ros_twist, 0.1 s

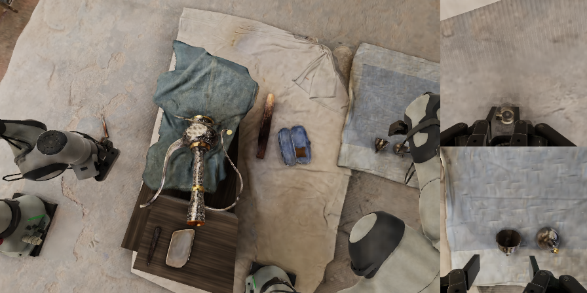R 636 -770 137, 0 0 -100, 0 -100 0, 65. L 279 249 22, -2 -1 -100, -98 20 2, 25. Camera 277 -207 1045, 16 5 -99, 27 -96 0

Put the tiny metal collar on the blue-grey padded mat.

right_twist: {linear: {x: 0.000, y: 0.000, z: 0.000}, angular: {x: 0.00, y: 0.00, z: 0.00}}
right_gripper: {position: 0.065}
left_twist: {linear: {x: -0.038, y: -0.038, z: 0.245}, angular: {x: 0.00, y: 0.00, z: 0.00}}
left_gripper: {position: 0.000}
